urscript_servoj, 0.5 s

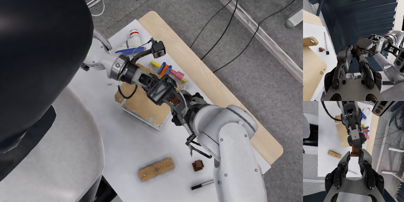R joints -24 -30 23 -123 -24 -37 56, 328 -82 344, 6 57 -82, 98 12 16, 25. L joints 18 -49 27 -105 -39 -32 21, 336 -49 327, 37 -93 -2, -16 -8 98, 10. Camera 142 -192 1115, 17 20 -96, 76 -65 0
servoj([-0.4167, -0.5279, 0.4058, -2.1420, -0.4248, -0.6520, 0.9853]) # right
rq_move(202) # right
servoj([0.3214, -0.8620, 0.4758, -1.8340, -0.6810, -0.5613, 0.3586]) # left
rq_move(235) # left

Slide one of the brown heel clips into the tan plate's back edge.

servoj([-0.4163, -0.5279, 0.4063, -2.1426, -0.4229, -0.6520, 0.9856]) # right
rq_move(255) # right
rq_move(207) # left
